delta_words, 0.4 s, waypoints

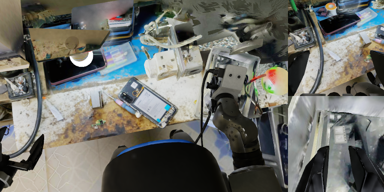R 219 672 177, 14 64 75, 98 1 -19, 25. L -262 526 11, 18 56 81, 98 -4 -19, 82. Camera 707, 0 98 18, 100 0 0

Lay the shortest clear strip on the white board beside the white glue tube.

R right 6 down 3 away 18 tipnear 1 tipright 1 open 1
